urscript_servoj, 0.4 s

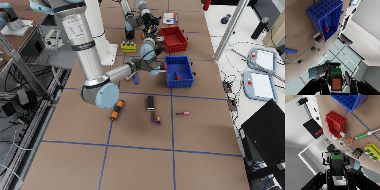R joints 40 -67 88 13 119 153, 424 -103 311, 7 97 -24, -67 -13 -73, 35. L joints -26 -130 -79 -186 -90 -150, 439 -82 295, 33 -93 -14, 67 13 73, 57. Camera 416 -1124 1014, -3 58 -82, 100 6 1
servoj([0.7004, -1.1723, 1.5445, 0.2332, 2.0819, 2.6769]) # right
rq_move(154) # right
servoj([-0.4471, -2.2744, -1.3766, -3.2483, -1.5777, -2.6096]) # left
rq_move(90) # left

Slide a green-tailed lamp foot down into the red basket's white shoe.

servoj([0.7095, -1.1764, 1.5740, 0.1375, 2.1275, 2.5696]) # right
rq_move(255) # right
servoj([-0.4548, -2.1522, -1.4891, -3.2366, -1.5815, -2.6481]) # left
rq_move(91) # left
